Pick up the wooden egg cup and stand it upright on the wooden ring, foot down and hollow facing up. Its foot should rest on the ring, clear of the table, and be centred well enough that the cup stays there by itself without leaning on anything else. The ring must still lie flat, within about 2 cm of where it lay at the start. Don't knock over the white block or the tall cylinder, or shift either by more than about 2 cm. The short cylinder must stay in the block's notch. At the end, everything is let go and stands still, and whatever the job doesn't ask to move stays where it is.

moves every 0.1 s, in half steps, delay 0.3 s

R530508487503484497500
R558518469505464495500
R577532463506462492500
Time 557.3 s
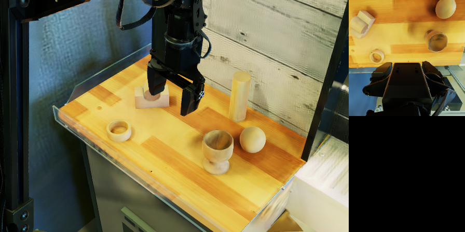C543 R501610377495600497426498567056

R582546456506462492500
R553548463501472496500
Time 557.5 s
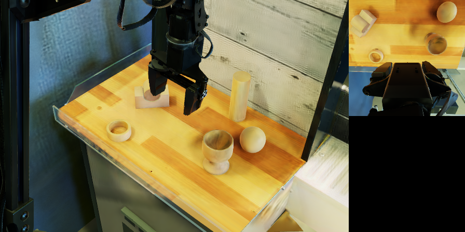C543 R505610377497600501420497559056

R526540473499482496500
R507524486498488499500
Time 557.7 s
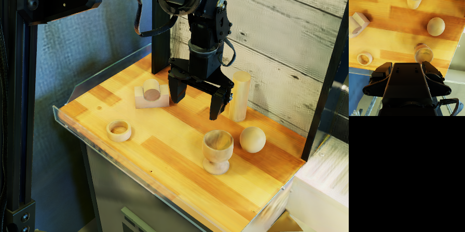C543 R514613374501600505412498547056

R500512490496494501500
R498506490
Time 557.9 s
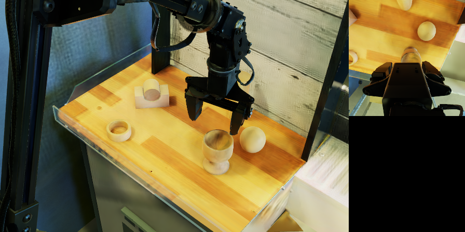C543 R518617372502600506410499543056

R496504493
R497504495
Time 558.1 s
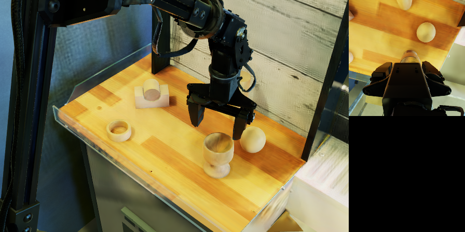C543 R518618372502600506409499542056

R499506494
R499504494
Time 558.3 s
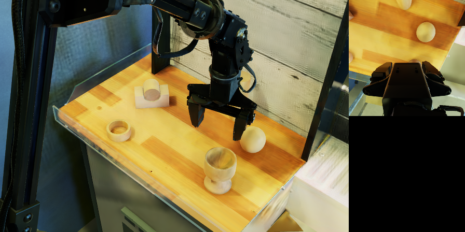C543 R518618371502600506409499542056

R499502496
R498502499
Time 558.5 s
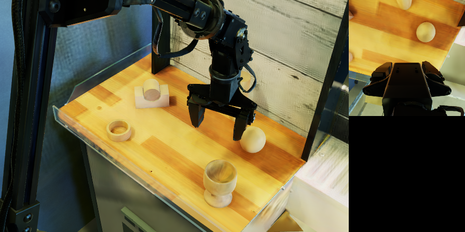C543 R518618371502600505409500542056

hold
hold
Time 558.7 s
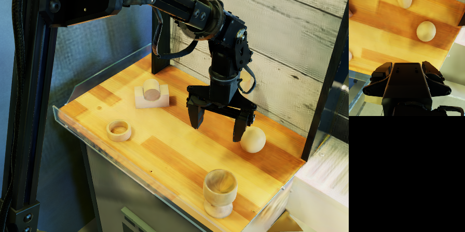C543 R518618371502600505409500541056

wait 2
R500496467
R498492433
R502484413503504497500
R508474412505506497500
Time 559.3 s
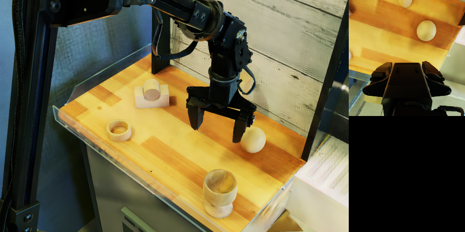C543 R517620369500600503408499539056

R505486437503506497500
R506498464505506497500
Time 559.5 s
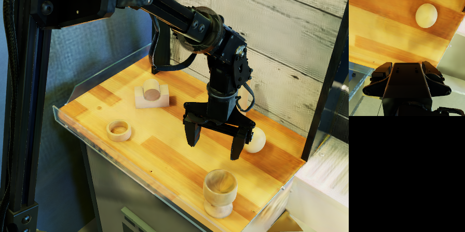C543 R517619360500600502408499540056

R501502487
R501496498
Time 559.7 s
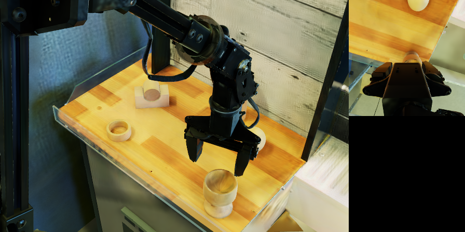C543 R517618352501600503409500541056

R503494503
R503494503
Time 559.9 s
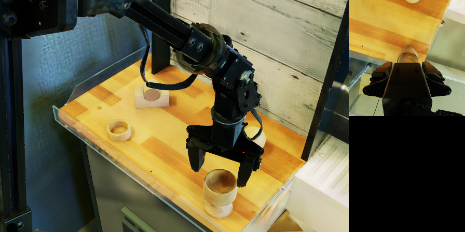C543 R517619350501600503409500541056

R503492505
R503492503
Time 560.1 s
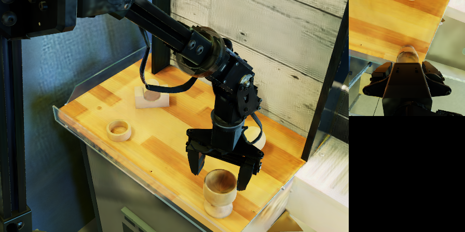C543 R517619350501600503409500541056

R501496504
R502498501
hold
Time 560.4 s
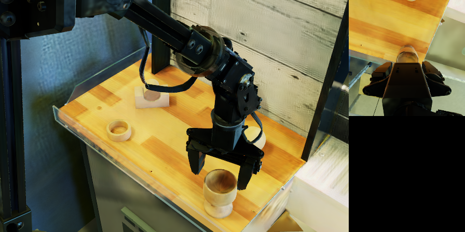C543 R517619350502600503409500541056

hold
R500514500
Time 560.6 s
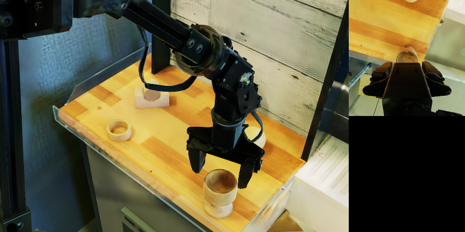C543 R517618350502600504409500541056

R498528499
R495526495
R495528495
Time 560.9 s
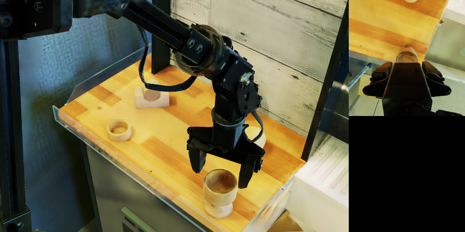C543 R518618351504600505409501541056

R495530497
R495530497
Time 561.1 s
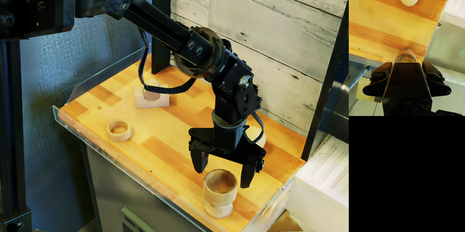C543 R518620350504600505409502541056

R495526495
R495524497
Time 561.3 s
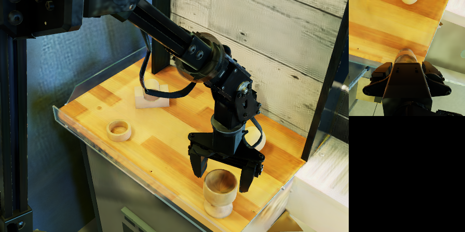C543 R518622351505600506409502541056

R495524497
R493524498
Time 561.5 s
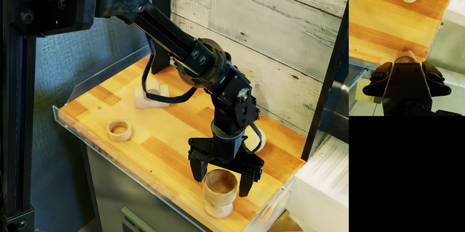C543 R518624350505600505409502541056

R493522498
R495514497
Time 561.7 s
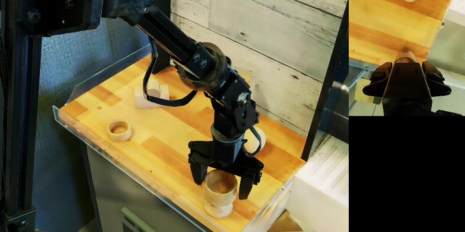C543 R518626350505600505409502541056

R493510498
R493508498
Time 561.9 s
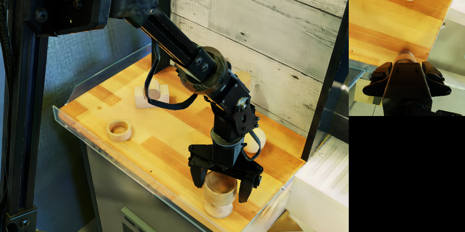C543 R518627350505600505409502541056

R495508497
R496506499
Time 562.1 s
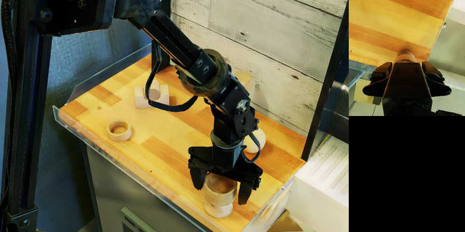C543 R518628350504600505409502541056

R496506499
R498504499
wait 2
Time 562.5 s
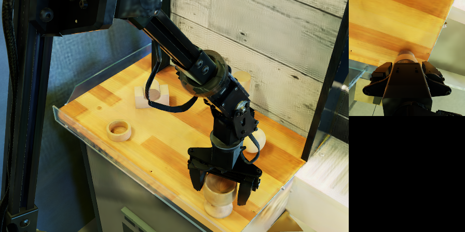C543 R518628350504600505409502541056

hold
hold
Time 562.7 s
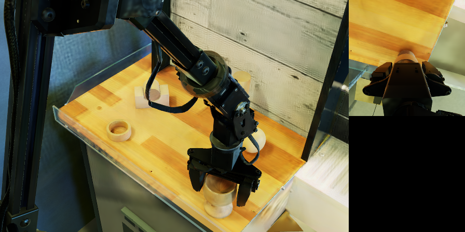C543 R518628350503600505409501541056

R498500500498498500460
R498502499498500500460
R500500500500500500460
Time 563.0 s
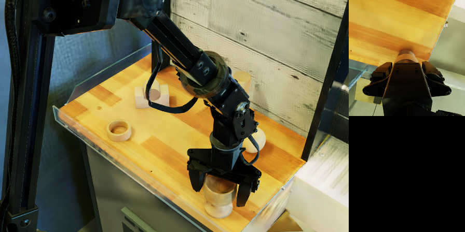C543 R518628350503600504409501541056

R500500500500500500460
R498500500500500500460
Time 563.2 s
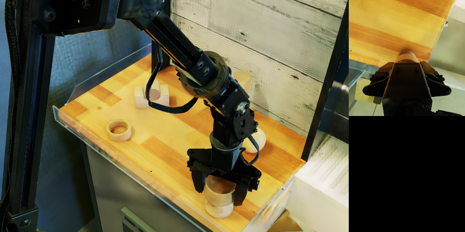C543 R518628350503600504409501541048

R494480508500494500490
R486460512498488500490
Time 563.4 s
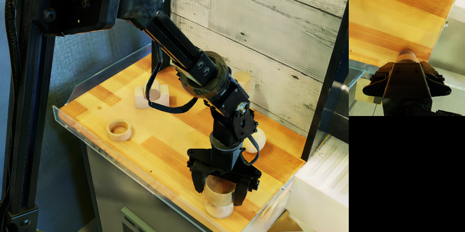C543 R518628350503600504409501541048

R464446538500480500490
R448440566503474497490
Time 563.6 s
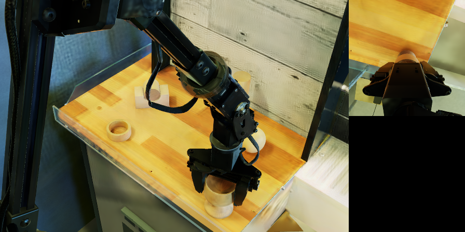C543 R517628350502600504409501541048

R425448588503466495490
R412458597505466497490
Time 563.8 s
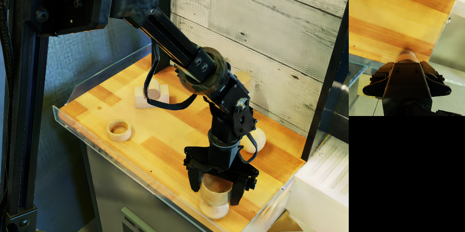C543 R514624350500600502407499538048

R408468604505462497490
R405476603503462497490
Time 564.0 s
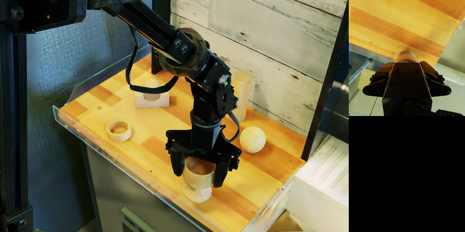C543 R505620359498600500404498527048

R410486598503466497490
R412498587501468498490
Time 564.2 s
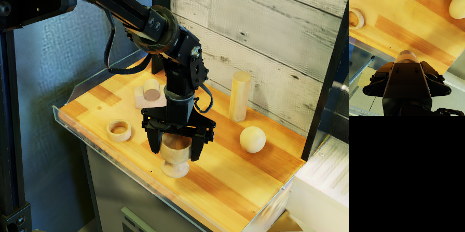C543 R498618366498600501402498518048

R428508569502474500490
R444512557502478500490
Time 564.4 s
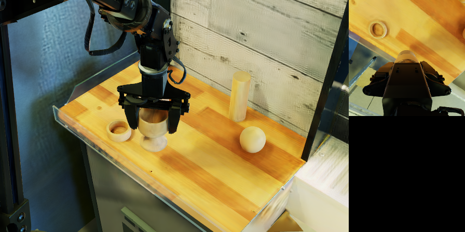C543 R490616376499600502400499508048

R465514535502486500490
R480514521501490498490
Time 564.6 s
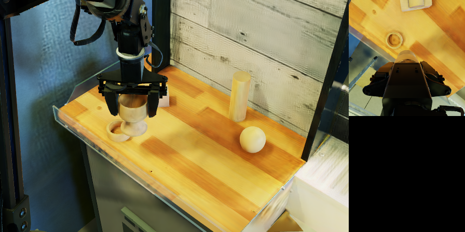C543 R483617383499600502400499498048

R491506513
R497498511
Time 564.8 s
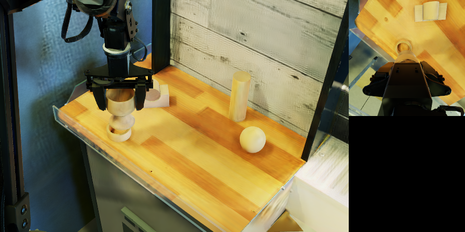C543 R480619386498600502400498494048

R498494511
R498494511
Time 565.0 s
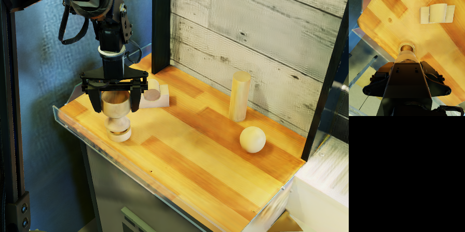C543 R479621386498600500400498492048

R498494511
R498494509
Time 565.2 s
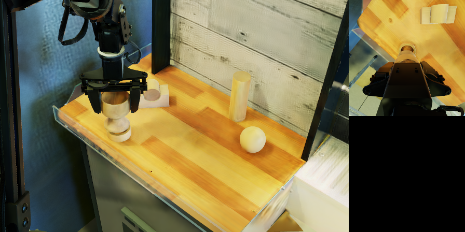C543 R479621386498600500400498492048

R499496506
R499496506
R501498504
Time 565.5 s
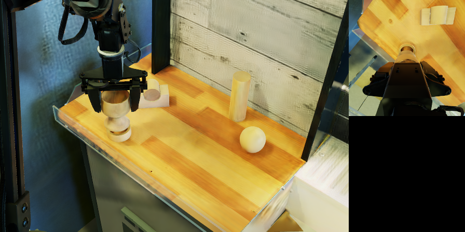C543 R479620387499600501400499492048

hold
hold
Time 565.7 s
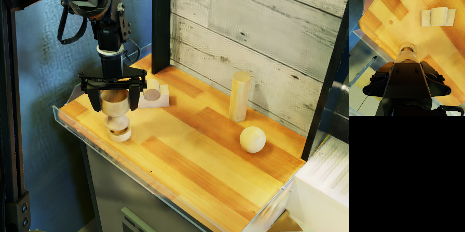C543 R479620387499600501400499491048

hold
R497508497502500500490
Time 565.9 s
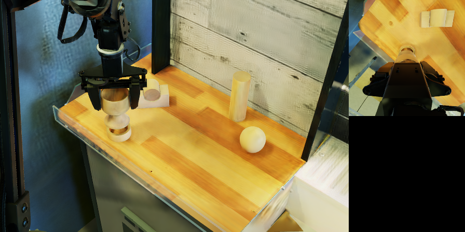C543 R479620388499600502400499491048

R497516495504500499490
R498520490504500499490
R498518490501500498490
R499516486
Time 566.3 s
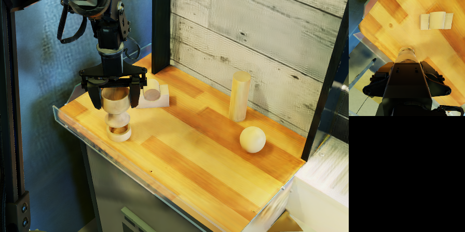C543 R479620390500600507400501491048

R498516490
R500518490
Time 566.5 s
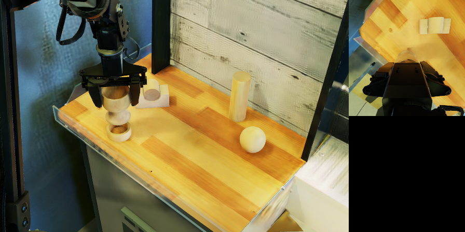C543 R479621390501600509400502492048

R500522490
R500516490
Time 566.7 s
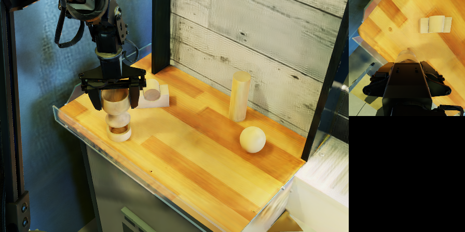C543 R479622390501600509400502492048

R500510490
R500506492
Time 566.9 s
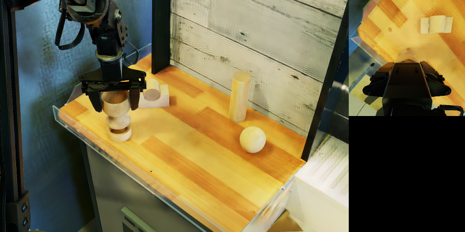C543 R479623390501600509400502492048

R498506492
R500506492
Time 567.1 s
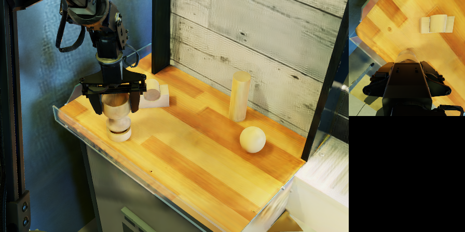C543 R478624389501600509400502492048

R500506492
R501506494
R501504496
hold
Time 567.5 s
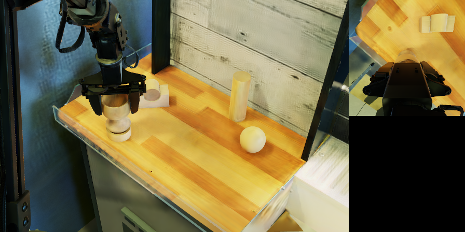C543 R478624389501600508400502492048

hold
R500500500500500500514
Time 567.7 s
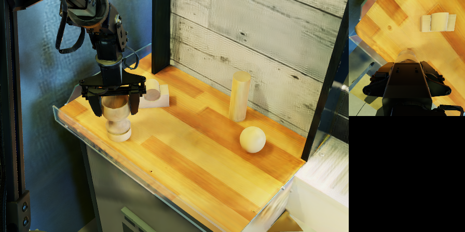C543 R478624389501600508400502492048

R500500500500500500509
R500500500500500500508
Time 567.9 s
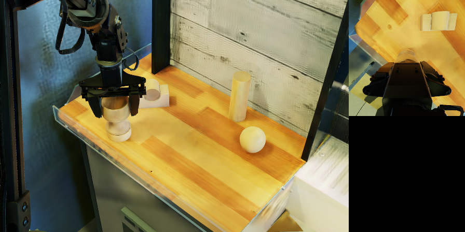C543 R478624388501600507400502492048

hold
hold
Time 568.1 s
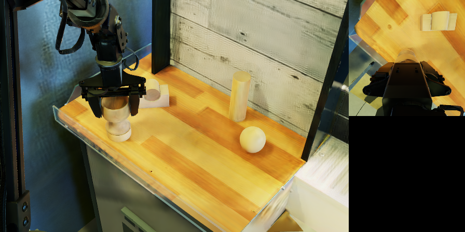C543 R478624388501600507400502492055

hold
hold
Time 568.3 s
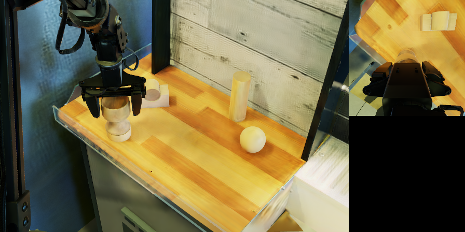C543 R478624388501600507400502492056

R500478500
R500456500
R500424500
R501396506
R502428508506500499500
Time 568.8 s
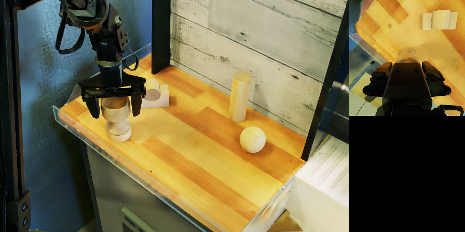C543 R478621387501600504400501491056

R501464512508500500500
R501488506
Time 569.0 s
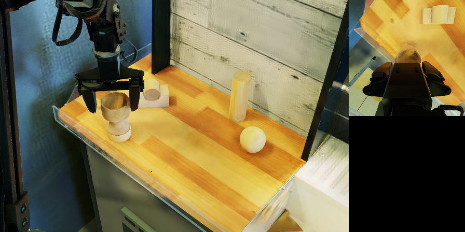C543 R478615385500600501400500491056

R501490504
R501492504
